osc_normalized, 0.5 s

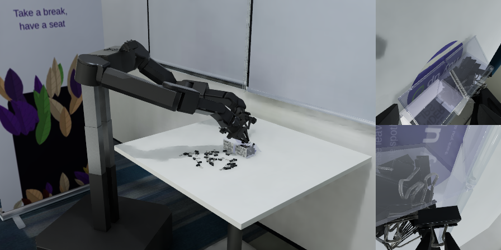R 645 105 70, 55 37 -74, 22 79 56, 10. L 598 263 58, 40 -72 -56, 62 -24 75, 60. Camera 987 -1670 802, -32 88 -34, 94 34 0

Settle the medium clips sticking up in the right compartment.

[0.000, -0.011, 0.022, -0.006, 0.000, 0.004, 0.50, 0.000, 0.000, 0.000, 0.000, 0.000, 0.000, -0.21]
